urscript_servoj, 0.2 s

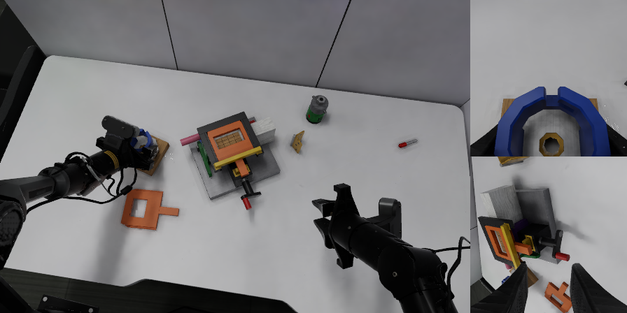R joints 16 70 -46 24 38 67, 284 -178 216, 48 39 -79, -77 -24 -59, 31. L joints -4 110 -45 30 -20 -19, 429 245 55, 68 -20 -70, -28 -96 0, 62. Camera 101 -46 870, 38 6 -92, 16 -99 0
servoj([0.2801, 1.2183, -0.8050, 0.4267, 0.6719, 1.1763]) # right
rq_move(176) # right
servoj([-0.0722, 1.9265, -0.7844, 0.5244, -0.3493, -0.3361]) # left
rq_move(97) # left

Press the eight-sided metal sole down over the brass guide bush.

servoj([-0.0715, 1.9192, -0.7795, 0.5236, -0.3465, -0.3357]) # left
rq_move(203) # left
